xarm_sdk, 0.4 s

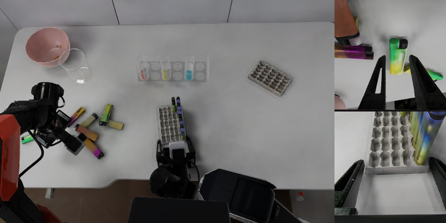R 277 10 14, 92 14 -36, 14 -99 -2, 77. L 295 367 31, 12 18 -98, -82 57 0, 26. Camera 8 -15 868, 40 5 -92, 3 -100 -4
right.set_servo_cartesian([277.0, 10.0, 14.2, -177.3, -68.9, 5.7])
right.set_gripper_position(693)
left.set_servo_cartesian([294.7, 366.7, 31.1, -179.8, 12.5, -124.4])
left.set_gripper_position(229)

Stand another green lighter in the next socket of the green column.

right.set_servo_cartesian([277.0, 9.9, 14.3, -177.6, -68.9, 6.0])
right.set_gripper_position(590)
left.set_servo_cartesian([293.5, 366.6, 10.4, -179.9, 11.8, -124.6])
left.set_gripper_position(222)
